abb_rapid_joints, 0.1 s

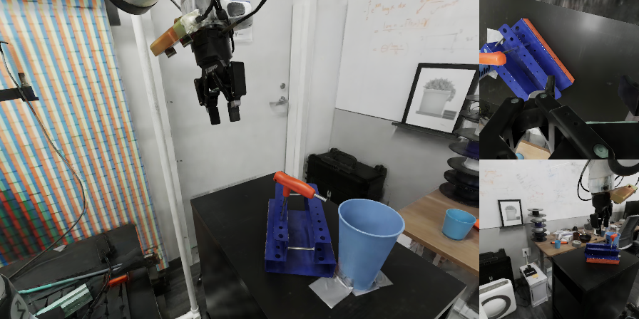R joints 5 -14 20 -134 -12 114 16, 413 135 245, -2 -29 -96, -22 93 -28, 66. Camera 219 -297 373, 42 81 -42, 88 -48 -4
MoveAbsJ [4.9,-13.9,20.1,-134.5,-11.9,113.8,16.4], vmax, fine, tool0;
g_MoveTo 65.7;

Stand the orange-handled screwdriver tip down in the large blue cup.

MoveAbsJ [1.7,-13.1,17.8,-134.0,-9.1,113.5,24.6], vmax, fine, tool0;
g_MoveTo 57.5;
